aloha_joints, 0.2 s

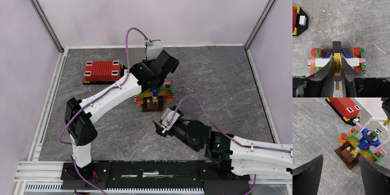R joints 74 51 32 10 26 -15, 164 -21 241, 67 73 -13, 73 -60 33, 60. L joints -51 108 106 -45 -43 -39, 373 -4 253, 85 3 -53, 7 -100 5, 9. Camera -172 6 956, 50 3 -86, 1 -100 -3
[-0.898, 1.883, 1.847, -0.780, -0.747, -0.687, 0.10, 1.299, 0.889, 0.560, 0.169, 0.460, -0.265, 0.71]

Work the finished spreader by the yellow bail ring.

[-0.887, 1.885, 1.804, -0.820, -0.719, -0.688, 0.00, 1.299, 0.889, 0.560, 0.169, 0.460, -0.265, 0.72]
